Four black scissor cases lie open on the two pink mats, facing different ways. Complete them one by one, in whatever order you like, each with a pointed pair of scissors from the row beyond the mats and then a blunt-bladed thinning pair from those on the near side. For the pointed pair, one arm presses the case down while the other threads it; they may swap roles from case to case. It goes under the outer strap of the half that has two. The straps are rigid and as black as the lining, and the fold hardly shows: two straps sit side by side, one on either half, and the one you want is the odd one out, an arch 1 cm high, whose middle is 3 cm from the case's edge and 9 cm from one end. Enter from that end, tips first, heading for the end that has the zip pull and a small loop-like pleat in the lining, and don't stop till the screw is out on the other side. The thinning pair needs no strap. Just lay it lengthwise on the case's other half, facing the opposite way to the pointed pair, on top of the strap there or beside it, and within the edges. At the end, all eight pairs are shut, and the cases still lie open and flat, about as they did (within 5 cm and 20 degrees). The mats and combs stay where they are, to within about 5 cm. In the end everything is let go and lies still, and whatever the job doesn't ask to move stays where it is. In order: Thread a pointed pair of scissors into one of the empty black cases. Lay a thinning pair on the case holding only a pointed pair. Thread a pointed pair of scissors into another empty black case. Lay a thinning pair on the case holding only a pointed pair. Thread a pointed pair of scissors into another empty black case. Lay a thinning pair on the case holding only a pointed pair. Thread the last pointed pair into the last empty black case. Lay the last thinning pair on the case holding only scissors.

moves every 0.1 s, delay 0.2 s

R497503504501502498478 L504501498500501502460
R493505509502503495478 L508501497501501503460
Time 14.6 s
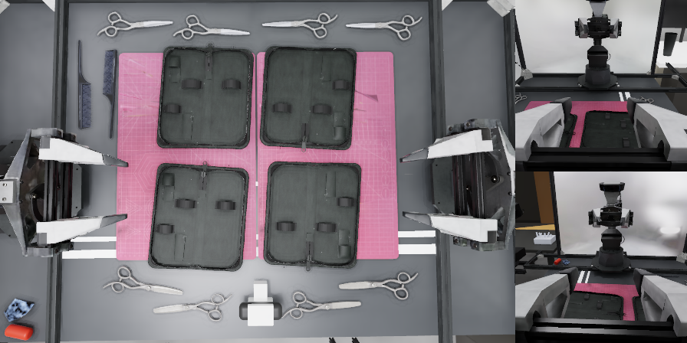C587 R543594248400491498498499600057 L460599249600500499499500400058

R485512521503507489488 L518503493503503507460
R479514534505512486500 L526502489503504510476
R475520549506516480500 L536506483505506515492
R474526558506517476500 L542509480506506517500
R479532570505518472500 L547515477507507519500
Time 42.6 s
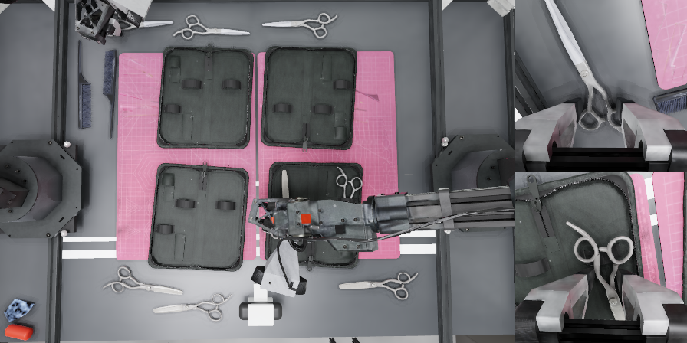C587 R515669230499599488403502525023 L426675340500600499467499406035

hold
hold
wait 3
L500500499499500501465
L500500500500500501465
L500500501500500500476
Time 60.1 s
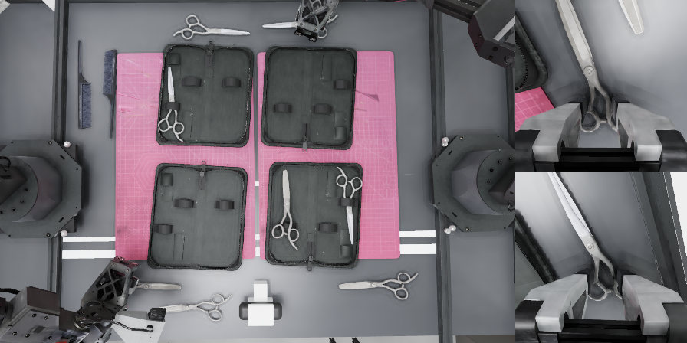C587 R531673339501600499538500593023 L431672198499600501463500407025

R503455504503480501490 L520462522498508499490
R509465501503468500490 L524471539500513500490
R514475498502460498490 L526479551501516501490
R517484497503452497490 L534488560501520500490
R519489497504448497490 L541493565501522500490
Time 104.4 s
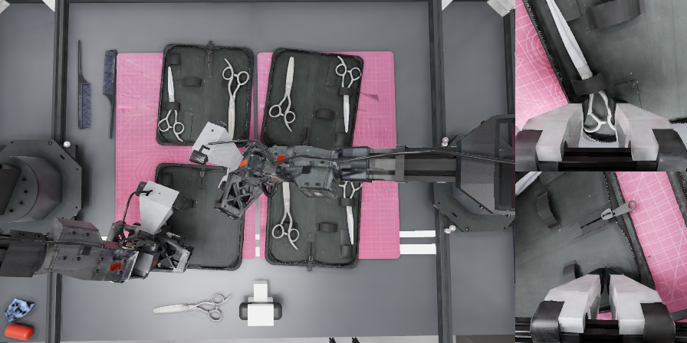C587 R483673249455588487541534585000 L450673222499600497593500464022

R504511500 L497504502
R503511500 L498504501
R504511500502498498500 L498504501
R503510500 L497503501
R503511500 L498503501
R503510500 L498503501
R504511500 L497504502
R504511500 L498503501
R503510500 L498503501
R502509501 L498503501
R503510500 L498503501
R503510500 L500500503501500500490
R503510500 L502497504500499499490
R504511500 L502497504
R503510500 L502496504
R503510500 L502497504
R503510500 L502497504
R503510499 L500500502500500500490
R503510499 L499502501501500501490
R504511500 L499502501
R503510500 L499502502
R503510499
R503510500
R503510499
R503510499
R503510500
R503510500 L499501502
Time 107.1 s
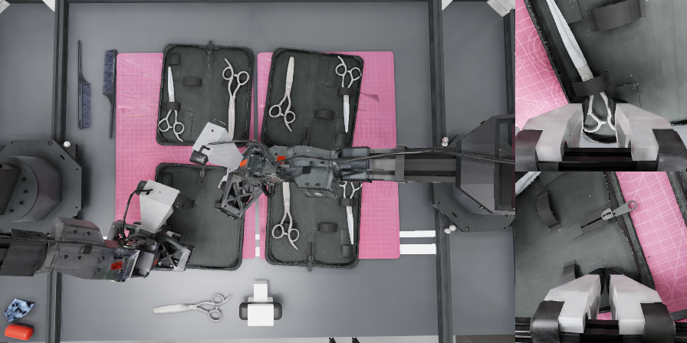C587 R483673249455588487541533585000 L450673223499600498594501465022

R503510499
R504511500
R503510500
R503511499
R503510500
R503510500
R503511500
R503510499
R503510500
R503510500 L499500502
R504510499 L499499503
R503504500 L499499503
R503500500 L500499503
R504485500 L500499503500500500514
R505471500 L500499502500500500511
R513455500502500499500 L500498502500500500509
R522445501503500499500 L500497501
R539446500504500497500 L500490501
R551449500505501496500 L501483500
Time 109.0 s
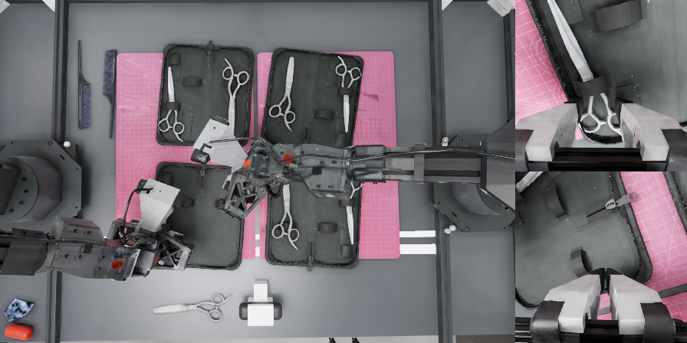C587 R487664249459590487543531585000 L450673223498600498594501465032

R563460500506501494500 L504476494499505499500
R570471499507501493500 L507473488499510499500
R575485500507501492500 L513476475499522499500
R577495500507501492500 L518479464500532499500
R578501501507501491500 L523488453500542499500
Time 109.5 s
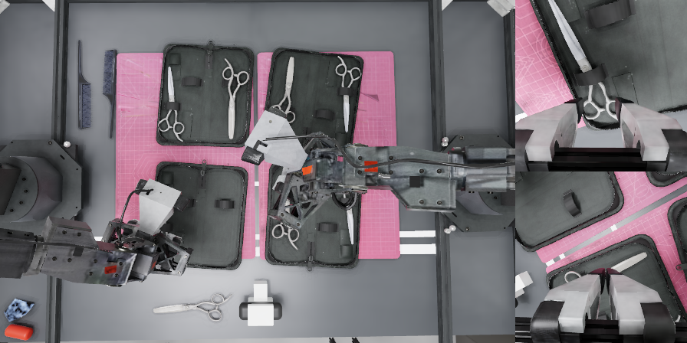C587 R513645249467594494548522585000 L451666222497600499591502458032

R577502501507500491500 L526494447500548499500
R573504501507500491500 L528498444500551499500
R569504502507501491500 L528499442500552499500
R559504502506500492500 L525502446500547499500
R550505502506500492500 L523504451499542499500
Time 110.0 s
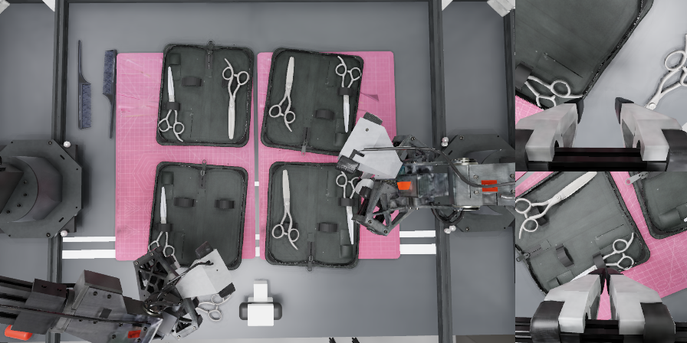C587 R548643249477597503552510585000 L462663203497600501542502409032

R533505503504500494500 L517507463499531499500
R521505502503500495500 L513509472498522498500
R509505503503500496500 L507508482498511498500
R503504502502499497500 L503507488498505498500
R500504502502499498500 L501504491499502499500
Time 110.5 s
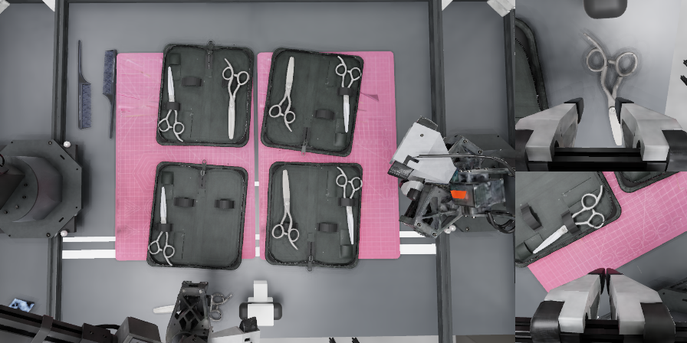C587 R565643249483598507553503585000 L470668188497600502491502400032

R499504502 L501501493
R499504502502500498500 L501497493
R499504502502500497500 L501495493498502498500
R498503501 L501495493498501498500
R499502501 L501494492498502498500
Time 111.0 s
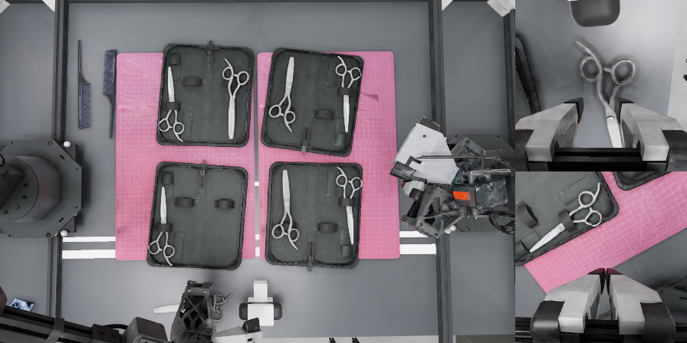C587 R566644249484598508553501585000 L471671188496600503489503401032

L500495494
L500495494
R498498500 L500495495
R498498500 L500495497
R498498500 L501495498
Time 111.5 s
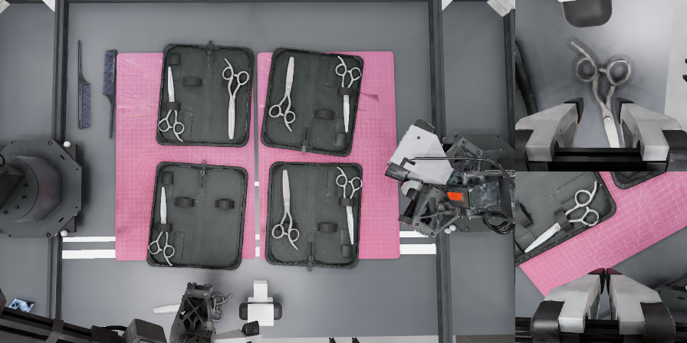C587 R566645250487599509553499585000 L471671187497600502488502401032

L501496499
L501498500
hold
hold
hold
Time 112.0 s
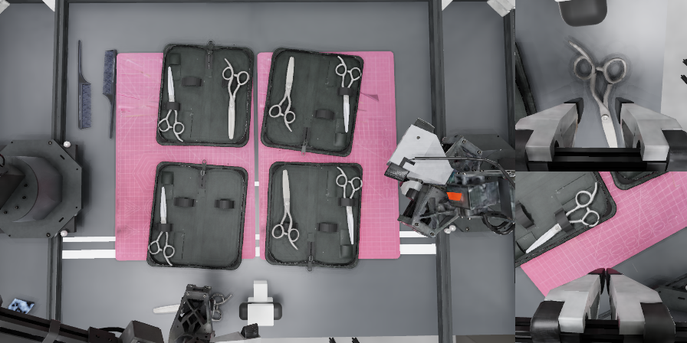C587 R565645250486599509553499585000 L471670186498600501488501401032

hold
L499500500
L498501499
L497505499
L495508499500499500500
L495512500
L495516501
L497517503
L497518504502499503500
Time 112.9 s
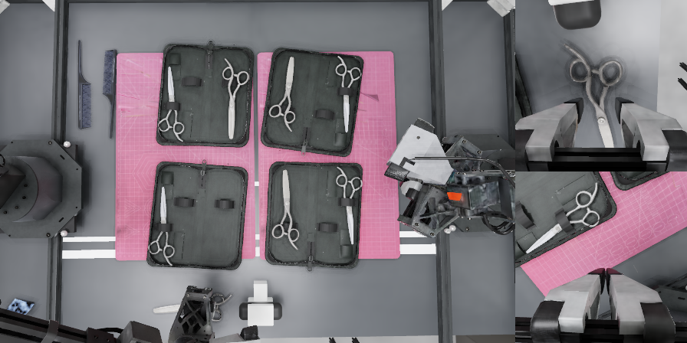C587 R565645250486599509553499585000 L471670185500600500488500401032

L496516504502499503500
L497513504502499503500
L497510503
L497509503
L497508503
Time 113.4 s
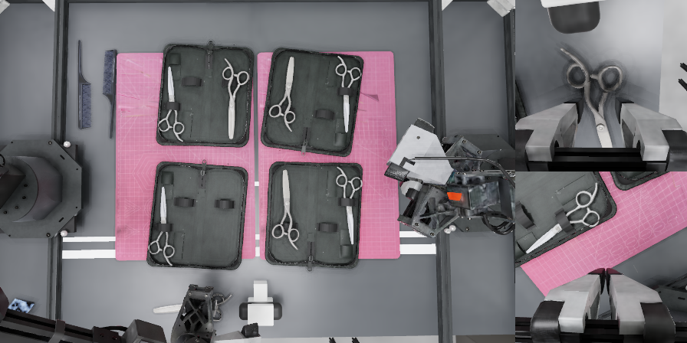C587 R565645250486599509553499585000 L471673185500600500488500401032

L497508503
L498506503
L499504502
L498502501
L499502501
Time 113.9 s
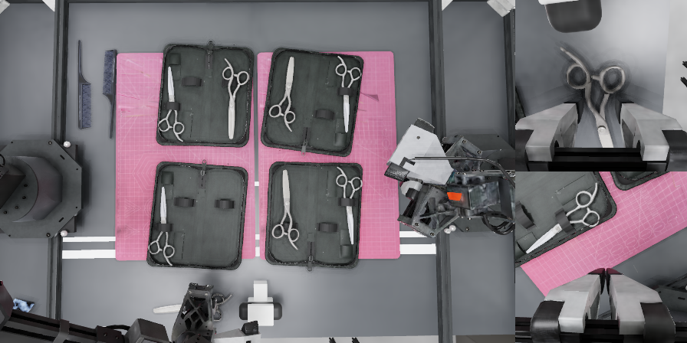C587 R565645250486599509553499585000 L471675185498600501488501401032

L499502501
L499502501500500500467
L500501501500500500467
L500501501500500500477
L499501501500500500478
L500500501500500500478
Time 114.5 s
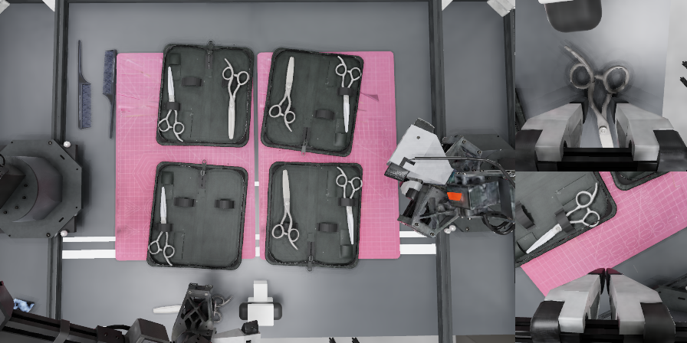C587 R565645250486599509553499585000 L471675185498600501488500401023

L500493501500500499490
L501485500
L501475501499499499490
L503465502499497498490
L505462514499488497490
L506463526500480497490
L510469543500469496490
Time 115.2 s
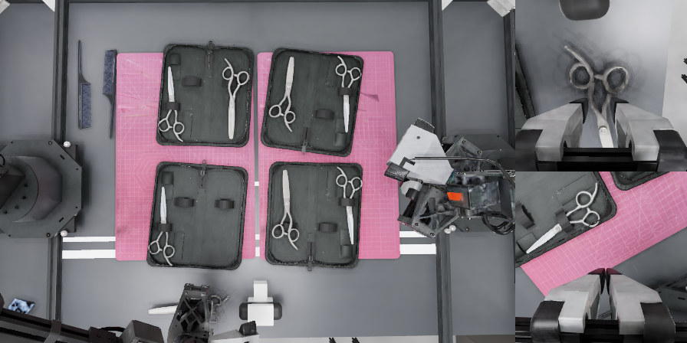C587 R565645250486599509553499585000 L470668187497600502493502400023

L513477554501461495490
L516484563502454495490
L517489567503450495490
L516492568503450495490
L516494566504451496490
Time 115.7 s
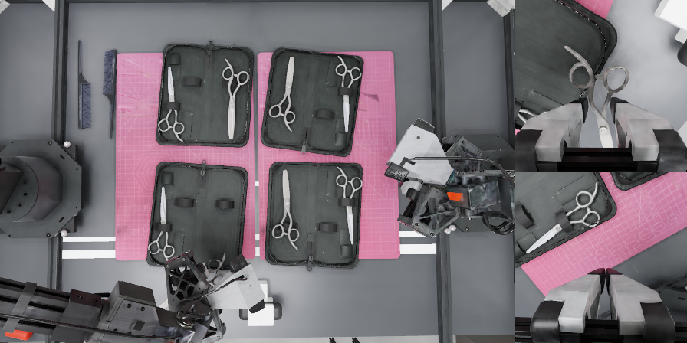C587 R565645250486599509553499585000 L475661210500600505555504416023

L516496557504458497490
L517498549504464497490
L510505534503476499490
L503511523502485500490
L501513510501493500490
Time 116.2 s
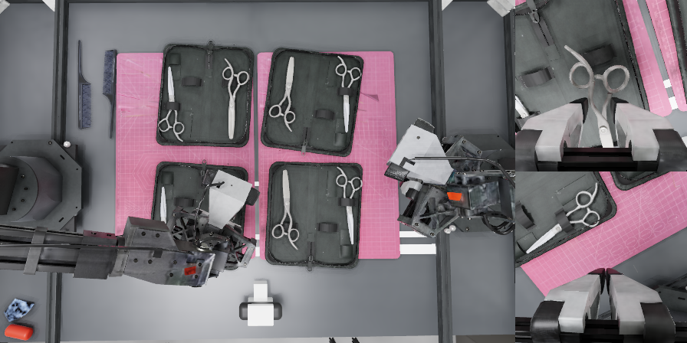C587 R565645250486599509553499585000 L480662233499599511593505463023

L500515504
L500515502
L499514502
L499511502
L499508502
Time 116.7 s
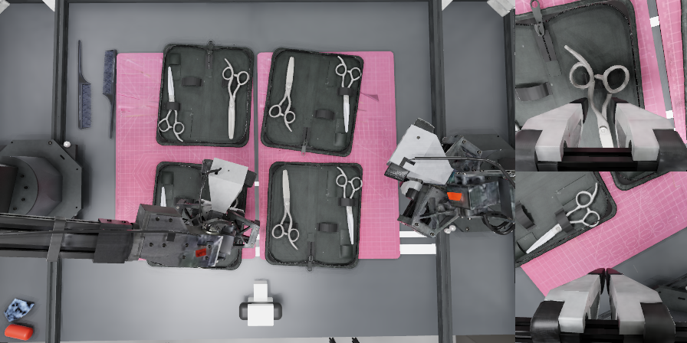C587 R565645250486599509553499585000 L481668236498599512596505472023

L499504502
L499502502
L503499501
L506496500500501499490
L507496500
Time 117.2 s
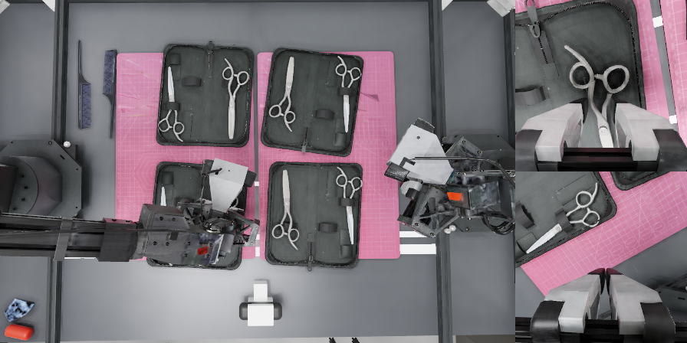C587 R565645250486599509553499585000 L481670236498599512596505472023

L506496499
L506496500
L505496501
L505496500
L505496500
L504497500
L502498500
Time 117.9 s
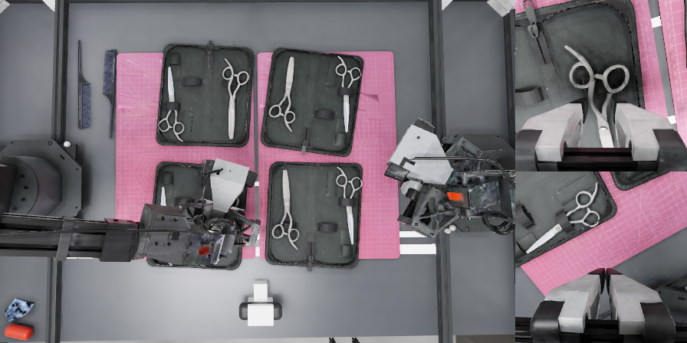C587 R565645250486599509553499585000 L481670236498599512596505472023

hold
hold
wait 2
L500500499500500500514
L499501499500500500511
L500499500500500500508
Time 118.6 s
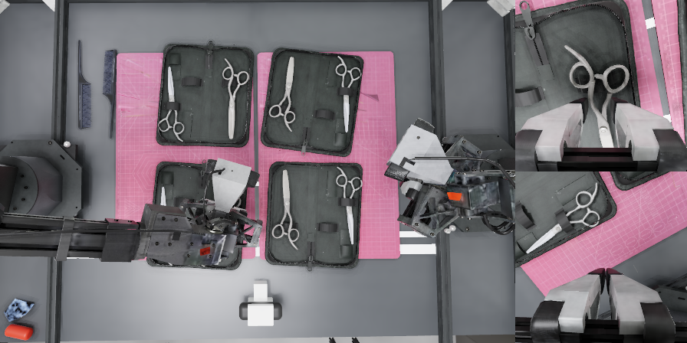C587 R565645250486599509553499585000 L482670236499599512596504471023

L500498500
L500488500
L499479499
L494465499500502499500
L489457499500503498500
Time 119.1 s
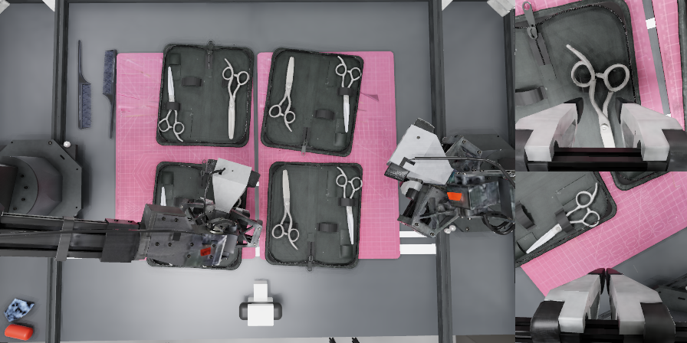C587 R565645250486599509553499585000 L482668237498599513596506471033

L474454499500506498500
L460456499501510498500
L444466498501514499500
L435474497501516499500
L431487498502517499500
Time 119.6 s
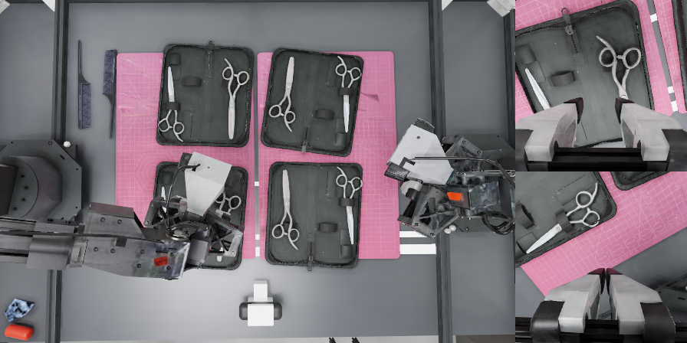C587 R565645250486599509553499585000 L473650237502599513593503464033

L430497499502517499500
L436504500502516500500
L443506500502514500500
L457507500502511501500
L469507500502508502500
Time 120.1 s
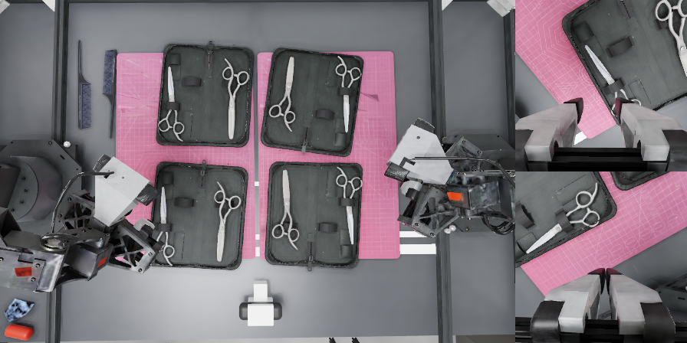C587 R565645250486599509553499585000 L446643237509599513582500443033

L482507500501504502500
L490507501501502502500
L494507501501502503500
L495507500502502503500
L495507500501501503500
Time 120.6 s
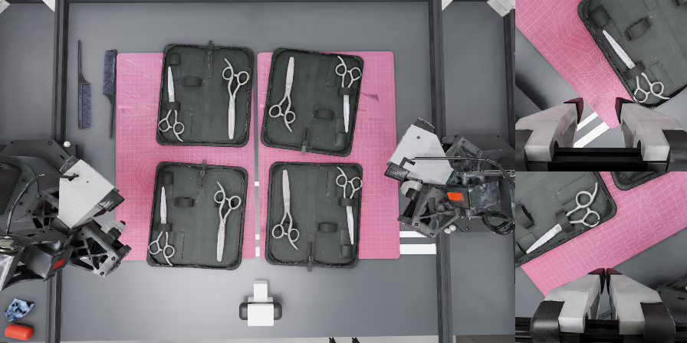C587 R565645250486599509553499585000 L437643237512598513577499436033

L495507500501501503500
L497506500
L498504500
L498503499
L499501499
